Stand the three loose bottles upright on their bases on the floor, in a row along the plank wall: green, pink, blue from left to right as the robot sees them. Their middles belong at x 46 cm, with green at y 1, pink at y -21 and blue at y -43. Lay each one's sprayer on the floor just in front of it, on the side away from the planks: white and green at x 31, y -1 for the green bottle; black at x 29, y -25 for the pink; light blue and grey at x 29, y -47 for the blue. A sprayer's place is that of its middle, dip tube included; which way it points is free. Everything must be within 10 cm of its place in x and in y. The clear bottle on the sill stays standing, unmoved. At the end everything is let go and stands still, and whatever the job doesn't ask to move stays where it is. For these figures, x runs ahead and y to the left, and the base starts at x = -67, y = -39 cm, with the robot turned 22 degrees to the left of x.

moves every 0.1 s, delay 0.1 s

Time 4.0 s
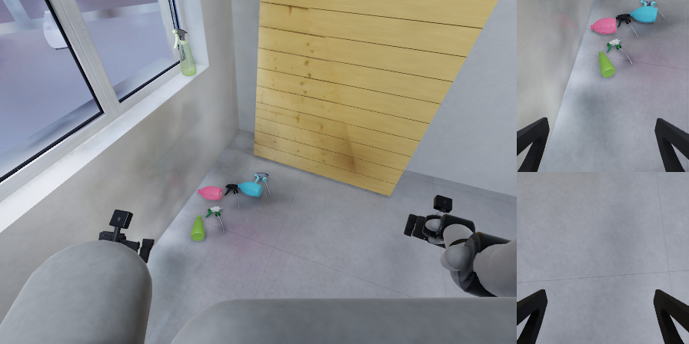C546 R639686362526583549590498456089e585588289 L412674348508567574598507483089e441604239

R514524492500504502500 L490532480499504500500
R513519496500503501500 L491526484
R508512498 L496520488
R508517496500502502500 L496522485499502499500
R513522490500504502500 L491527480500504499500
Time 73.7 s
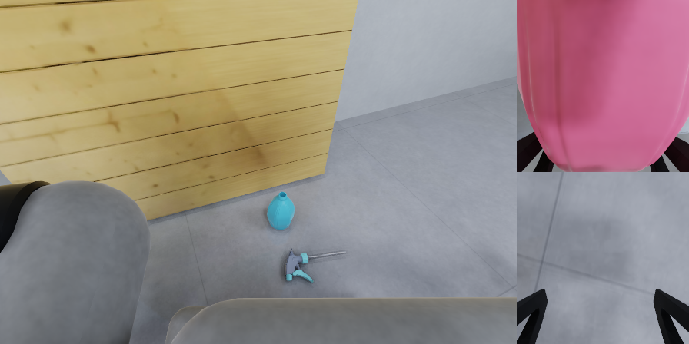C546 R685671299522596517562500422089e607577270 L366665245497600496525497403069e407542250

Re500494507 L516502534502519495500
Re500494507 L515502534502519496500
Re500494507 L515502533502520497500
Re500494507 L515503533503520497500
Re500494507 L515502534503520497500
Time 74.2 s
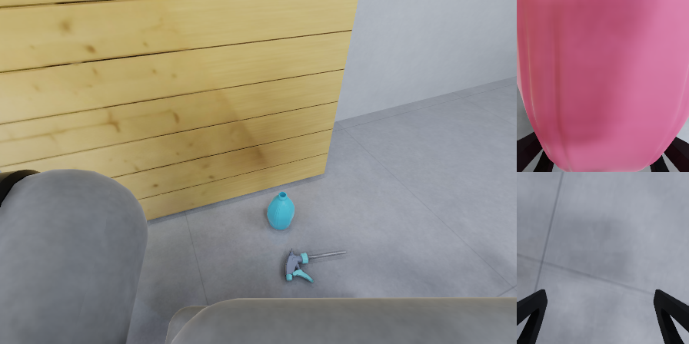C546 R685671299522596517562500422089e607577270 L374666259503600498492498400069e407541252

Re500494507 L514502534503520498500
Re500494507 L514502535503520499500
Re500494507 L513502535503519499500
Re500494507 L513502535503519500500
Re500494507 L512502534503520501500
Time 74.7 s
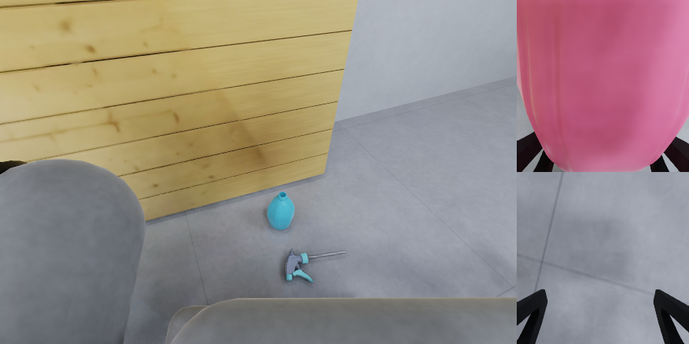C546 R685671299522596517562500422089e607577270 L380667273504600500460501409069e407542254

Re500494507 L512503534503520501500
Re500494507 L511503534504520501500
Re500494507 L512502535504520501500
Re500494507 L512502534503519502500
Re500494507 L511502536504519503500
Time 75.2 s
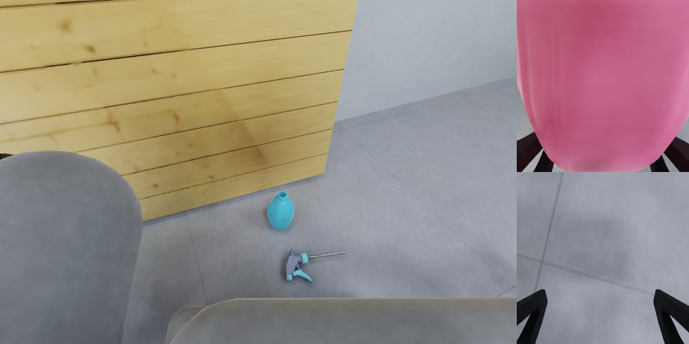C546 R685671299522596517562500422089e607577270 L385669288502600503431503428069e408545257

Re500494507 L511503535504519503500
Re500494507 L511503534504519504500
Re500494507 L511503535504519504500
Re500494507 L510503536504519504500
Re500494507 L508509527503513503500e502517504
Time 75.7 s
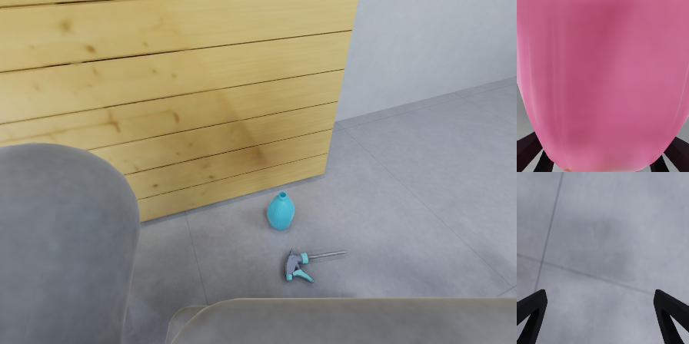C546 R685671299522596517562500422089e607577270 L390671302497600508411501454069e409550260

Re500494507 L504515517502507502500e502520502
Re500494507 L502519501500503501500
Re500494507 L502522486496501500500
Re500494507 L503515493
Re500494507 L501509498
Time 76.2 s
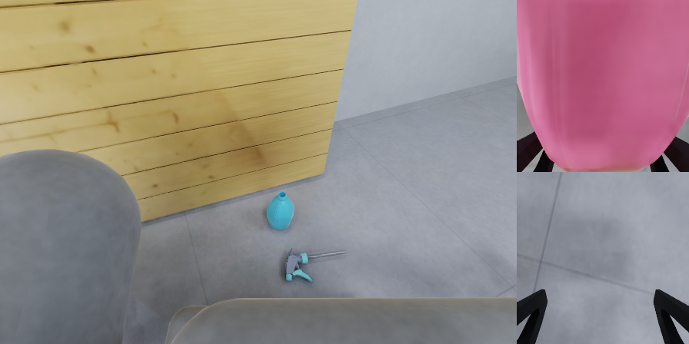C546 R685671299522596517562500422089e607577270 L391675310496599512407500463069e411556262

Re500494507 L500505499500501500520
Re500494507 L500504497499501500520
Re500494507 L500504497499500500515
Re500494507 L500503497
Re500494507 L500503498
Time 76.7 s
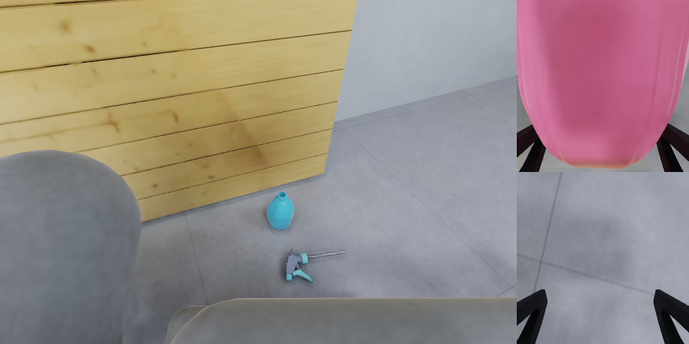C546 R685671299522596517562500422089e607577270 L391676310496599512407501463087e411557263

Re500494507 L499503497
Re500494507 L500503497
Re500494507 L500488497
Re500494507 L500473497
Re500494507 L497463496
Re500494507 L489456503
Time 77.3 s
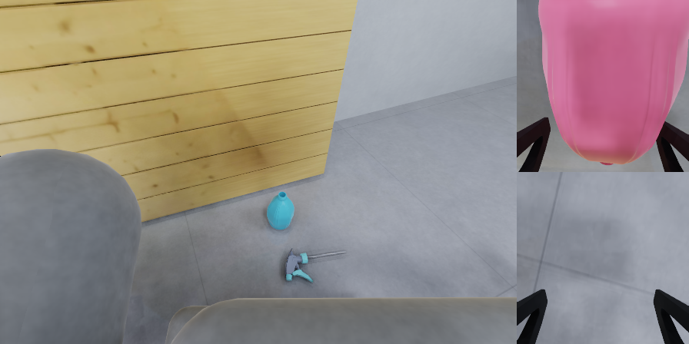C546 R685671299522596517562500422089e607577270 L394672308499599510407503463088e410553261

Re500494507 L491471505
Re500494507 L495489502
Re500494507 L498501498
Re500494507 L500502498
Re500494507
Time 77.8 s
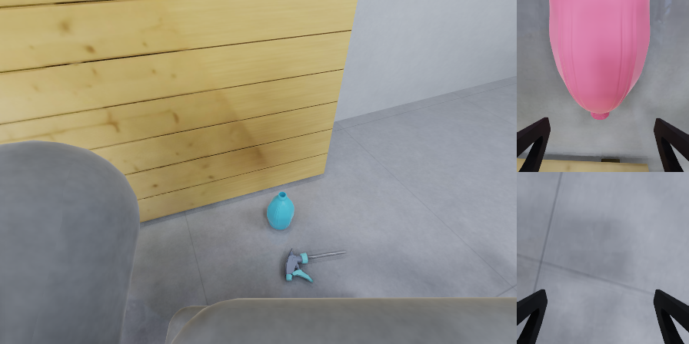C546 R685671299522596517562500422089e607577270 L391662309497599511407501463088e408544260

Re500494507
Re500494507
Re500494507
L503499509495500504494
L506498517491500508494
Re500494507 L510495527493500507488
Re500494507 L507494523498500504488
Re500494507 L502497515496500505488
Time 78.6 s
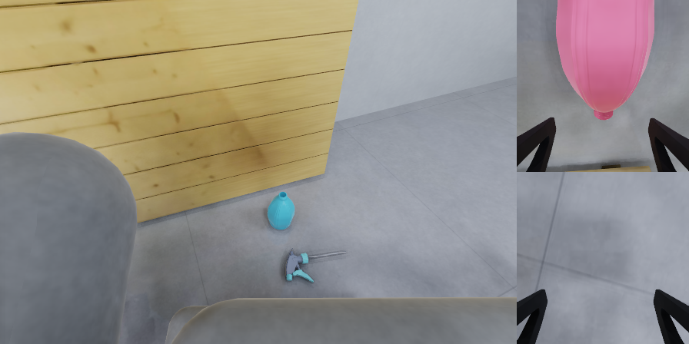C546 R685671298522596517562500422089e607577270 L394662314488599500407489464075e410547263

Re500494507 L501499512494500506488
Re500494507 L502499515495500506488
Re500494507 L506498517497500505492
Re500494507 L504499512497500504500
Re500494507 L498499510496500505500
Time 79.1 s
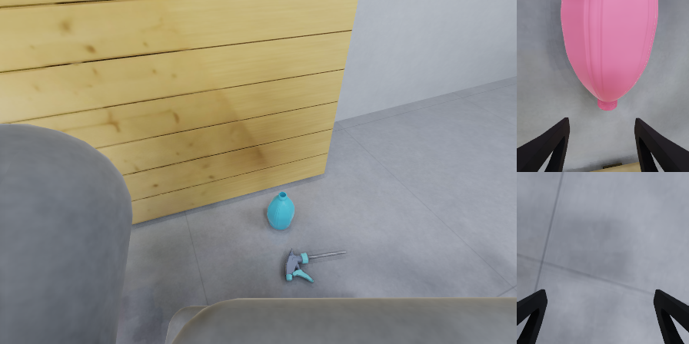C546 R685671299522596517562500422089e607577270 L395662317478597490409476466054e412551269

Re500494507 L495500510494500508500
Re500494507 L497502512494500509500
Re500494507 L502502511496501505500
Re500494507 L503500508
Re500494507 L499498505
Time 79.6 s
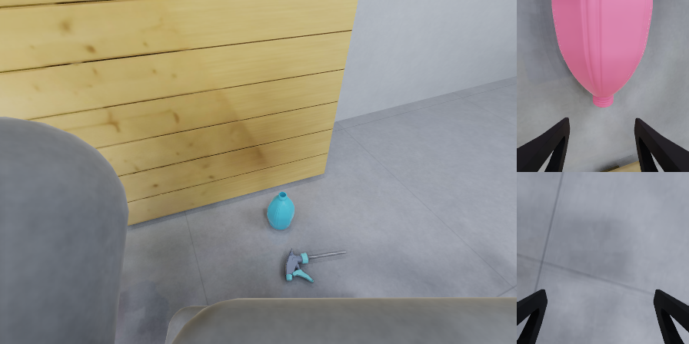C546 R685671299522596517562500422089e607577270 L395664320469593481412464469054e416556274

Re500494507 L497498504
Re500494507 L496497504
Re500494507 L496497504
Re500494507 L496497504
Re500494507 L496498503
Re500494507 L496498503
Re500494507 L497498503
Re500494507 L498499503
Re500494507 L498499503
Re500494507 L497499502
Re500494507 L497499502
Re500494507 L497499502
Re500494507 L498499502
Re500494507 L498499502
Re500494507 L498499503
Re500494507 L498499502
L491512502501499501500
L484525501501498501500
Re500494507 L489522499
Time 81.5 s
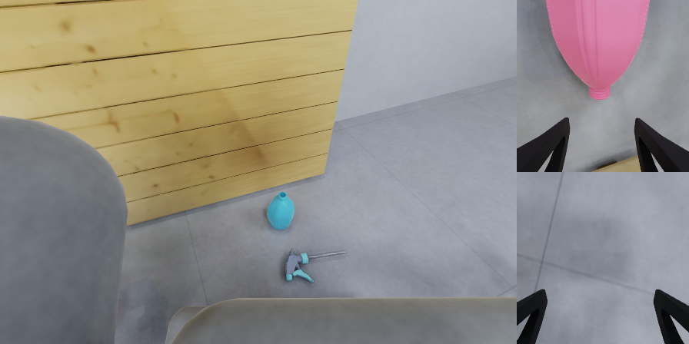C546 R685671299522596517562500422089e607577270 L390664322466593482413462467054e417557275

Re500494507 L501529489
Re500494507 L499532490
Re500494507 L495527491
Re500494507 L500521490
Re500494507 L502515494
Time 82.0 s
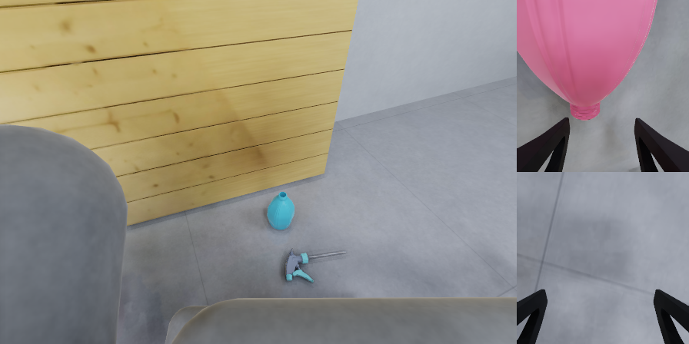C546 R685671299522596517562500422089e607577270 L385674320466592482414462467054e422566279

Re500494507 L502513497
Re500494507 L501510495499499499494
Re500494507 L503508494499499499494
Re500494507 L504506496500500499488
Re500494507 L501505496500500499488
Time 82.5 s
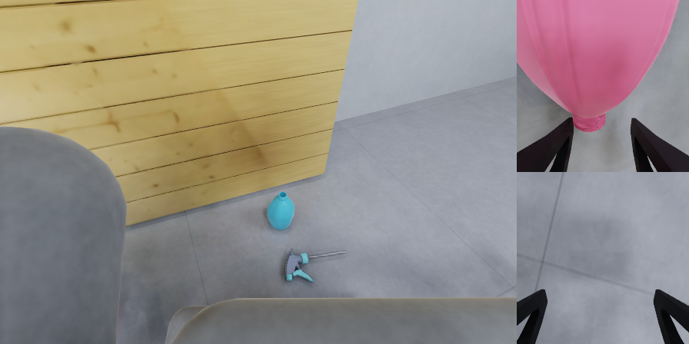C546 R685671298522596517562500422089e607577270 L386677321467593482413463467046e424569280

Re500494507 L502506496499500499488
Re500494507 L500505495499500500488
Re500494507 L500505496500500500488
Re500494507 L502504497500500499488
Re500494507 L502505496499500499488
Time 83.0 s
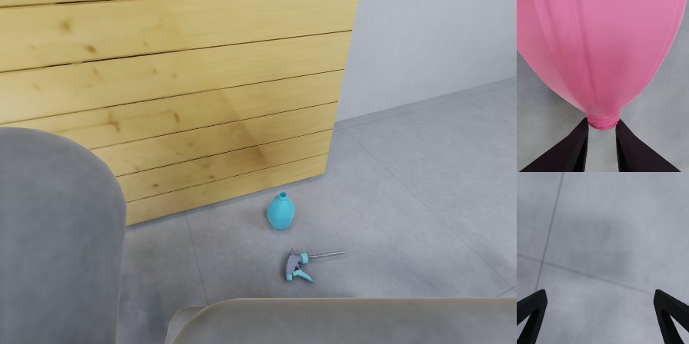C546 R685671298522596517562500422089e607577270 L386677321467593482413463467021e424569280

Re500494507 L502505496499500500490
Re500494507 L501505496500500500493
Re500494507 L501504497500500499495
Re500494507 L501505496
Re500494507 L500505496
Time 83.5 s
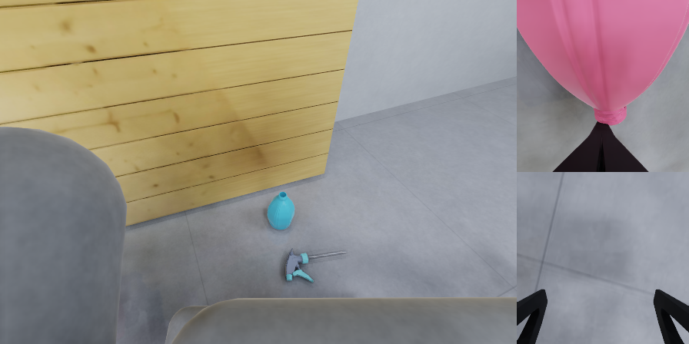C546 R685671298522596517562500422089e607577270 L387677321467593482413463467000e424569280

Re500494507 L499504496
Re500494507 L500504496
Re500494507 L501491496
Re500494507 L501477496
Re500494507 L495466497
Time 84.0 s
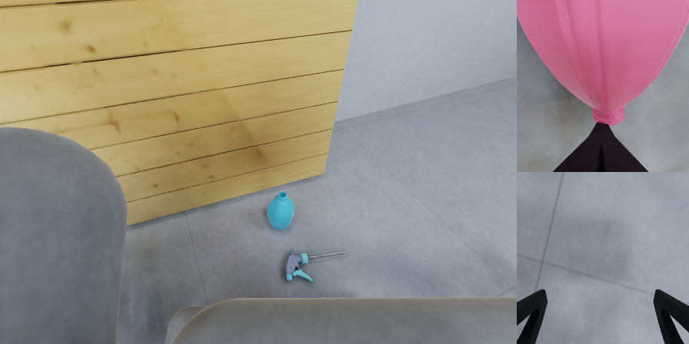C546 R685671298522596517562500422089e607577270 L389676318470593480412465468000e423567279

Re500494507 L488459504502499503500
Re500494507 L490473505502499502500
Re500494507 L495491503
Re500494507 L497501500
Re500494507 L500502500
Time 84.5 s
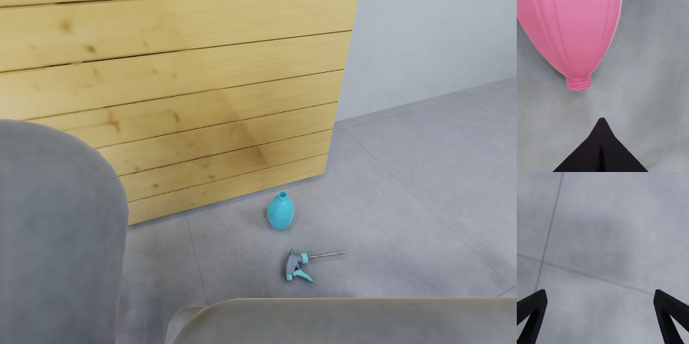C546 R685671299522596517562500422089e607577270 L387664318468593480413463467000e416557275

Re500494507 L500502500
Re500494507 L500502501
Re500494507 L500502500
Re500494507 L500502501
Re500494507 L500502500
Re500494507 L500502500
Re500494507 L500502500
Re500494507 L500502500
Re500494507 L500502500
L506501499500499500540
L511499498500499500540
Re500494507 L513498499501499500540
Re500494507 L507496502502499501524
Re500494507 L502495502501498502511
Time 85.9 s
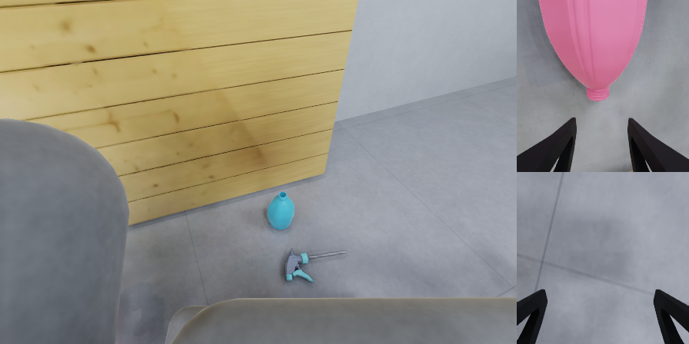C546 R685671299522596517562500422089e607577270 L392665317469593480413464467047e416556274

Re500494507 L504497502
Re500494507 L507498502
Re500494507 L506498502
Re500494507 L503497501
Re500494507 L500498502
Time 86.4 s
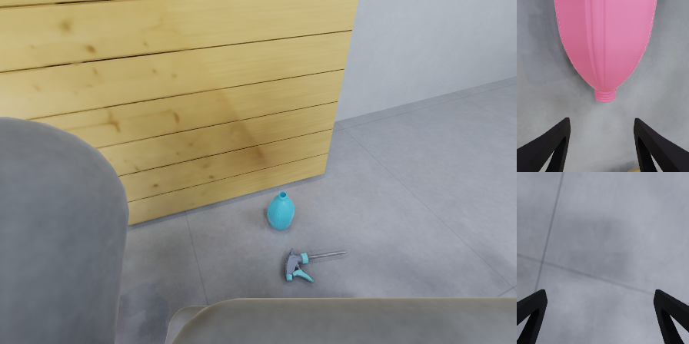C546 R685671299522596517562500422089e607577270 L395664317469593479413463466053e415555273

Re500494507 L499498503
Re500494507 L498499503
Re500494507 L498499503
Re500494507 L499499502
Re500494507 L499499502
Re500494507 L498500502
Re500494507 L498500503
